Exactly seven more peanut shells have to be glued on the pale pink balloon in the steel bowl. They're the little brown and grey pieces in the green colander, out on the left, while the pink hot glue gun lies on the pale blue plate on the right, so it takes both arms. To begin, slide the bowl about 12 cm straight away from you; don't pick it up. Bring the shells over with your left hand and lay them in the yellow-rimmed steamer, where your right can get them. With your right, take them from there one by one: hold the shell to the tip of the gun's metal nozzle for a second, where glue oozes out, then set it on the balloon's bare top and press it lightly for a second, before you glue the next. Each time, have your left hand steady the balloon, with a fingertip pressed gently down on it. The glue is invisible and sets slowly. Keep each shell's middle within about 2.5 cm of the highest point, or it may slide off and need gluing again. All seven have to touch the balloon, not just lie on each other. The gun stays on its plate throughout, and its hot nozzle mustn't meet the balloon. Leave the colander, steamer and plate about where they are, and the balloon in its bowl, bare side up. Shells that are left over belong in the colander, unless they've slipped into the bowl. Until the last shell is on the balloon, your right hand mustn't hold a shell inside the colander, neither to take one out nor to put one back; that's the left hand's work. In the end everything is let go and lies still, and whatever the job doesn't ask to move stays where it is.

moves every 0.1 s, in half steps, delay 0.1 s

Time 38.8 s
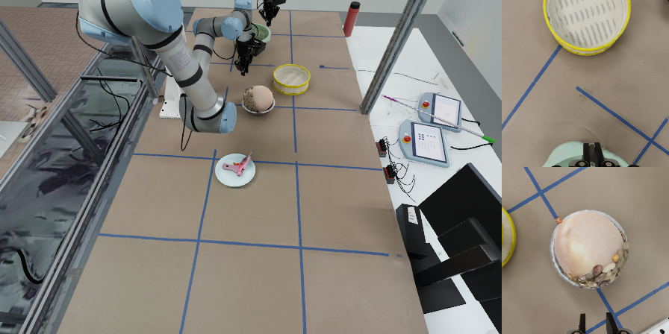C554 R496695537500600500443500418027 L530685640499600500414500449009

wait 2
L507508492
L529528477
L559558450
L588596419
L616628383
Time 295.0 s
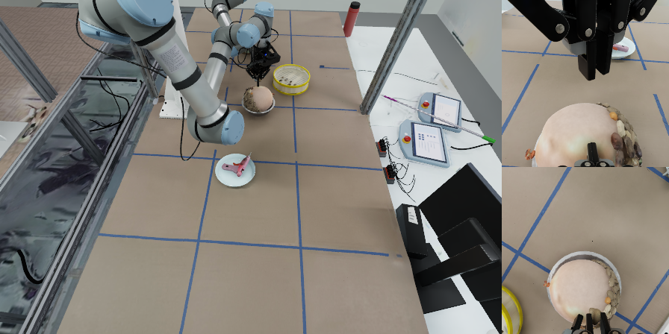C554 R514692519496600506412499452013 L513711531501571429400500499000

R501542498
R500544496
R500548496
R500550496
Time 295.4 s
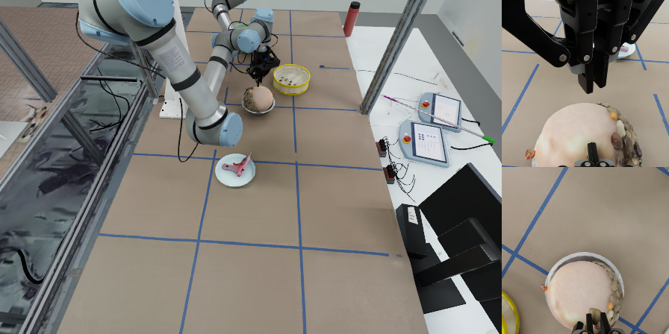C554 R514697519496600506412499452013 L513711531501571429400500499000

R500548496
R499546497
R499544497
R499538497
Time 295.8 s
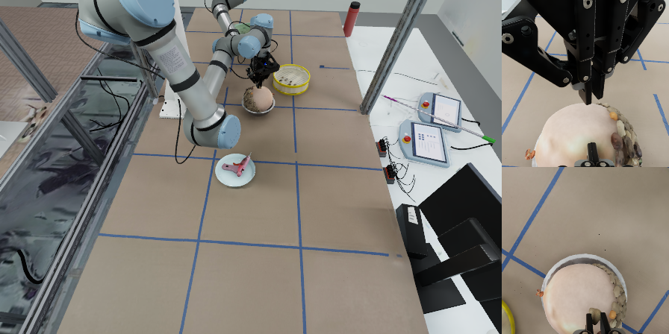C554 R514702518496600506412499452013 L513711531501571429400500499000

R501534498
R500530500
R500524500
R498520499
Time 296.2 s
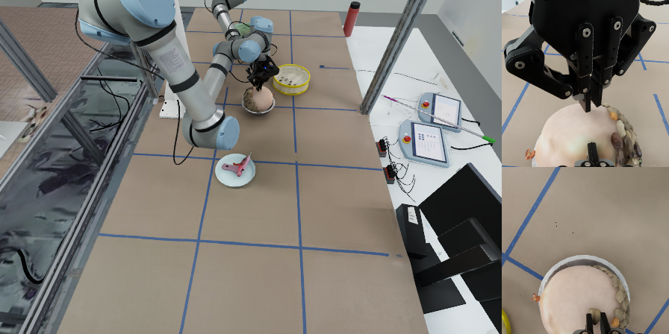C554 R514706518496600506412499452013 L513711531501571429400500499000

R498516499
R498512499
R498510499
R500506500
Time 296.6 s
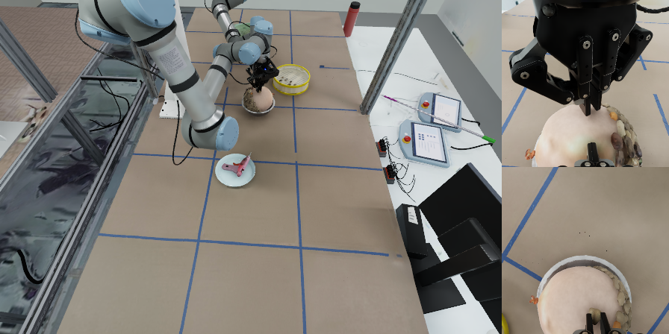C554 R514707518496600506412499452013 L513711531501571429400500499000

R500504500
hold
R500502500500500500514
R498502499500500500506
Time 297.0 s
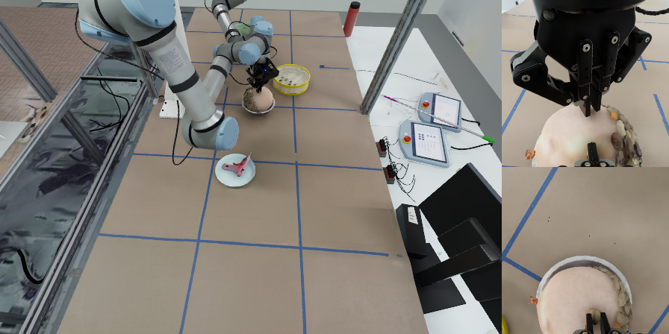C554 R514708518496600506412499452013 L513711531501571429400500499000

R498502499500500500506
R498502499500500500506
hold
hold
